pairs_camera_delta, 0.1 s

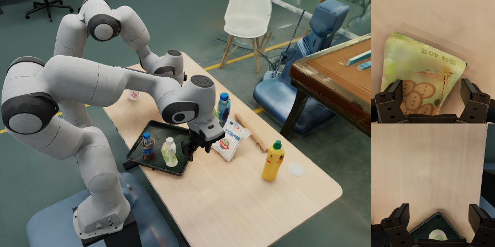R 49 112 1116, 0 72 69, -84 37 -39, 66. L -56 -104 1682, -1 72 69, 97 19 -18, 62. Camera 1121, 0 -72 -69

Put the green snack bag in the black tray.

R: position x=+0 y=+0 z=+0 grip=-1 | L: position x=-15 y=+20 z=-21 rotation rx=-0.6 ry=-14.0 rz=-14.7 grip=+1
